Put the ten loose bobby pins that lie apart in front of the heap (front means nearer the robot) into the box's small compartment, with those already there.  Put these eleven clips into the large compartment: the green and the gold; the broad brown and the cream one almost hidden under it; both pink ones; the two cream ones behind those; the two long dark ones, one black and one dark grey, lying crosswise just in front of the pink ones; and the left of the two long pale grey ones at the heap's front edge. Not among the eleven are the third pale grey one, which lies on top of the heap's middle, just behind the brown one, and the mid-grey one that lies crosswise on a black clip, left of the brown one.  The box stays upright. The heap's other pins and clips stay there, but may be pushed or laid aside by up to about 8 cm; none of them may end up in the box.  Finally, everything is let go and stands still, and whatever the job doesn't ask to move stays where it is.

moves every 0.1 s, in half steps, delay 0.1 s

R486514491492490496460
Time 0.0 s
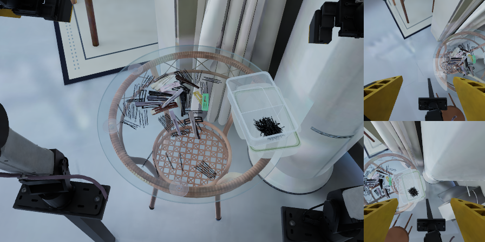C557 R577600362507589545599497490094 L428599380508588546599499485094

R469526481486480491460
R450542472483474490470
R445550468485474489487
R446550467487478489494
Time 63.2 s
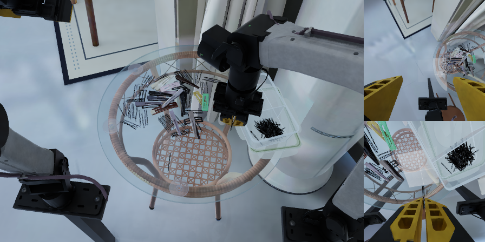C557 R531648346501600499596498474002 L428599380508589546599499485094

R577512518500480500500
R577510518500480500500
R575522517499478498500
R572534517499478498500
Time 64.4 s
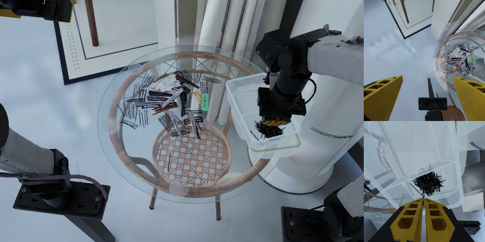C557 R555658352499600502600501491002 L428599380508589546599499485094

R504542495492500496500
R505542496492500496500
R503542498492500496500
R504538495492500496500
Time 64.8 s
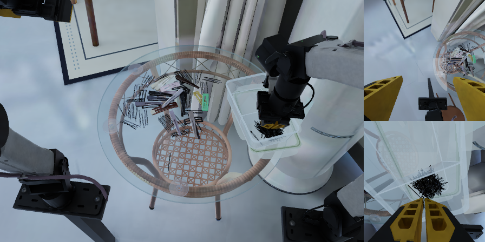C557 R555661352499600502600501491002 L428599380508589546599499485094

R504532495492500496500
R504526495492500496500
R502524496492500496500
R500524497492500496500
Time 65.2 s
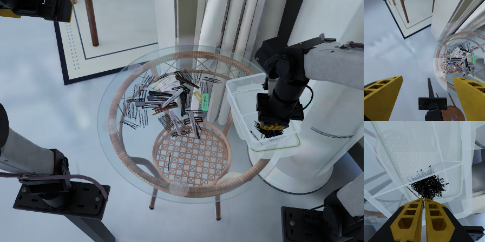C557 R555662352499600501600501491002 L428599380508589546599499485094

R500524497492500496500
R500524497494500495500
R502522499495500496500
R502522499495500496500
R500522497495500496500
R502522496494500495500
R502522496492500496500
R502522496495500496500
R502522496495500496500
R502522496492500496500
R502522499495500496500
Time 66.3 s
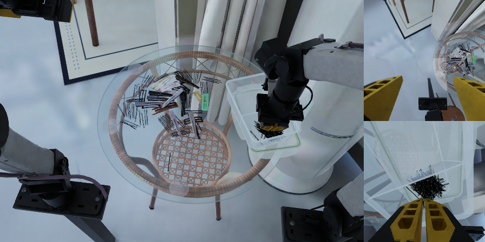C557 R555663352500600501600501491002 L428599380508589546599499485094

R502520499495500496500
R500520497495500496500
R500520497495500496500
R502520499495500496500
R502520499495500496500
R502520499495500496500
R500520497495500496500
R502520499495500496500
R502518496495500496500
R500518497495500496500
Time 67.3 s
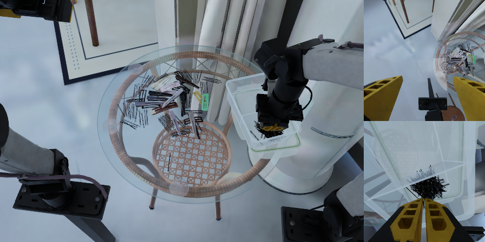C557 R555663352500600501600500491002 L428599380508589546599499485094

R500518497495500496500
R500518497495500496509
R502516499495500496509
R500516497495500496506
R502512499
R500508500
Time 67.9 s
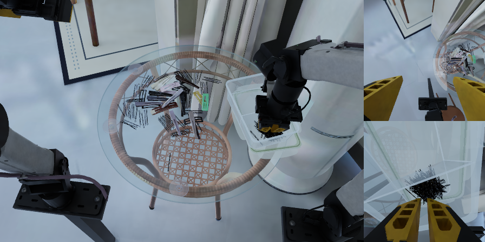C557 R555664352500600499600500491010 L428599380508589546599499485094

R500508500
R500478500
R500450503
R479416505
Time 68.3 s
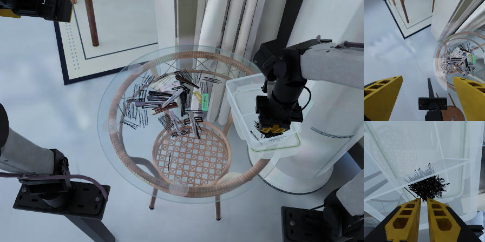C557 R556663350502600496600498491010 L428599380508589546599499485094

R455394513510500503500
R430418506514500505500
R415454495511502505500
R413482482507506502500
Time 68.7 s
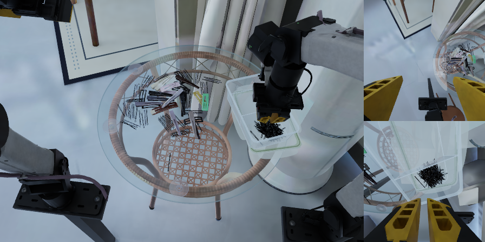C557 R550651350502600497600498494010 L428599380508589546599499485094

R412494478503510500513
R409502477500510500512
R409506477500510500506
R409506477500510500500
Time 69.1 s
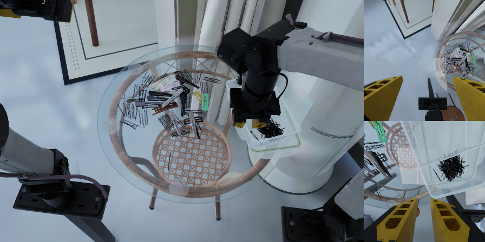C557 R536651345502600498600498496022 L428599380508589546599499485094

R407504478503510500500
R406504480503510500500
R405506478503510500500
R405506478503510500500
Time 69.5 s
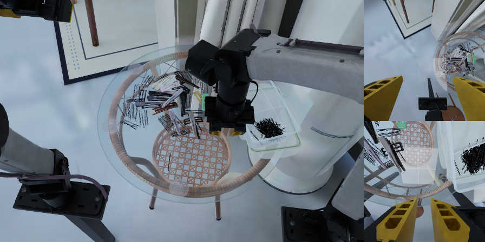C557 R523652341502600498600498495022 L428599380508589546599499485094

R408506476501510502500
R408508476501510502500
R408510473500510500500
R409514470500508500500
